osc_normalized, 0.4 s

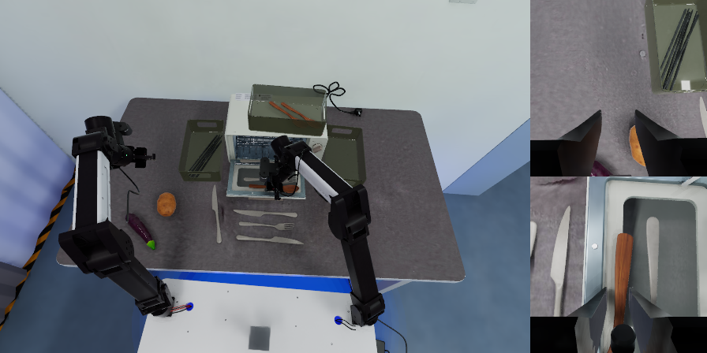R 404 2 58, -2 43 -90, 100 2 -2, 22. L 398 418 205, 47 -1 -88, 0 -100 0, 34. Camera -90 8 939, 52 0 -85, 4 -100 2

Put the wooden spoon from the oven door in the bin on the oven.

[0.001, 0.050, -0.022, 0.296, 0.012, 0.002, 0.53, 0.000, 0.000, 0.000, 0.000, 0.000, 0.000, 0.19]
